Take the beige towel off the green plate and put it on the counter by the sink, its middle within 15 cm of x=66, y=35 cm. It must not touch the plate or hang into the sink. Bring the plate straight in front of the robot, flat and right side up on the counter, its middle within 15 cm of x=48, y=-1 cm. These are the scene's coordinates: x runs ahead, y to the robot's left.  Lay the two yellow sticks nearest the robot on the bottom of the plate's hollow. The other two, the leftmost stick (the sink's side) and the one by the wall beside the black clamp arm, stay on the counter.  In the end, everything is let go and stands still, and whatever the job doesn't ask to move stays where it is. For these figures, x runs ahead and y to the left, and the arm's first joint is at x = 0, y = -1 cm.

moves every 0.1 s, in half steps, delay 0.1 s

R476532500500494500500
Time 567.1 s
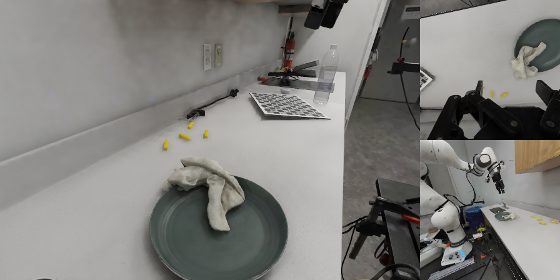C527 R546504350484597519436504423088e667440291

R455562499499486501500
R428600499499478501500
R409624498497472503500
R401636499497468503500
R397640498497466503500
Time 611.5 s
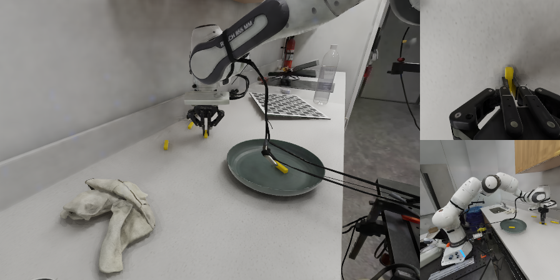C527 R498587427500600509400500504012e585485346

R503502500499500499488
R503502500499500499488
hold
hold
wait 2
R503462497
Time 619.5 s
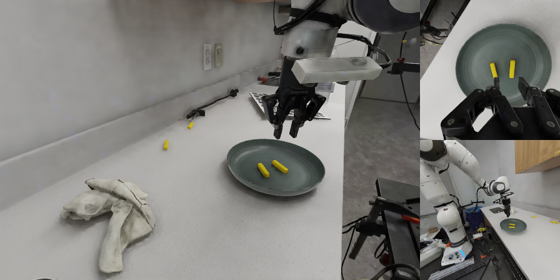C527 R546558362499600509402500482038e642437312

hold
hold
hold
hold
hold
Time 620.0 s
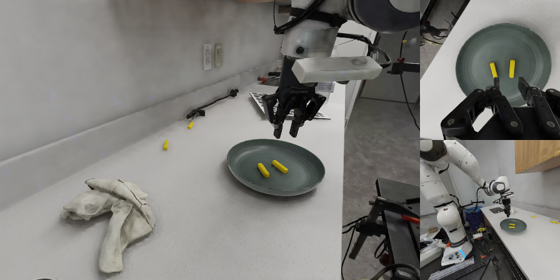C527 R546557362498600509402500482038e643437312

done
